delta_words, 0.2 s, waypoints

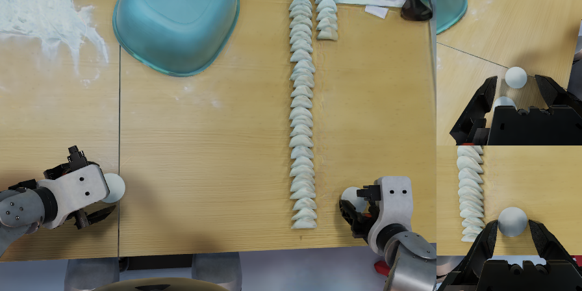R 343 661 -8, -2 88 47, 100 1 1, 50. L -81 659 17, 57 78 24, 39 -1 -92, 64. Camera 703, 15 98 13, 99 -15 0

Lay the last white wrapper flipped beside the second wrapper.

R left 5 up 16 away 10 tipaway 2 ccw 1 close 1 L open 1
